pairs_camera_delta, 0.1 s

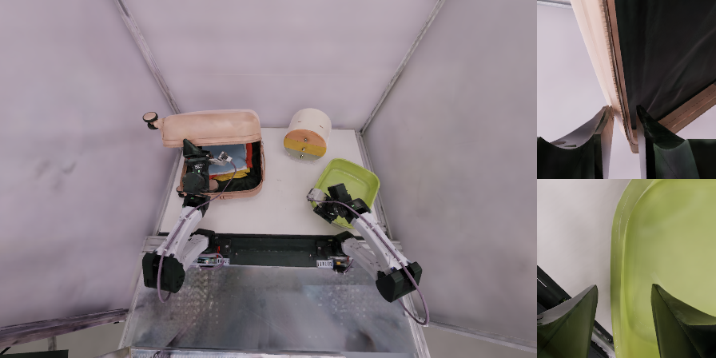R 271 158 917, -25 15 96, 54 -80 27, 44. L -307 -141 759, -13 -97 19, -5 20 98, 16. Camera 969, 0 -49 -87

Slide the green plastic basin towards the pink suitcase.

R: position x=+4 y=+11 z=+6 rotation rx=-1.8 ry=+0.9 rz=-0.1 grip=-44 | L: position x=-2 y=-13 z=-20 rotation rx=+3.6 ry=+0.9 rz=+0.5 grip=-16
